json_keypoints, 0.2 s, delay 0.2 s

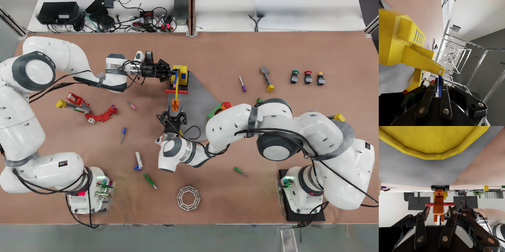R 368 102 107, 97 -7 -22, 7 100 0, 55. L 532 98 192, -8 -100 -2, 35 -5 94, 9. Camera -83 20 1058, 34 0 -94, 0 -100 0
{"right": {"points": [251.2, 110.2, 133.6, 365.4, 64.5, 107.3, 370.6, 139.5, 107.3]}, "left": {"points": [542.0, 217.6, 194.8, 537.5, 97.4, 205.8, 527.4, 98.7, 178.6]}}

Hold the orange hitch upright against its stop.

{"right": {"points": [252.0, 109.9, 133.5, 366.2, 63.9, 107.4, 371.5, 139.3, 107.4]}, "left": {"points": [540.1, 217.8, 179.5, 531.3, 98.2, 190.3, 530.6, 98.1, 169.9]}}
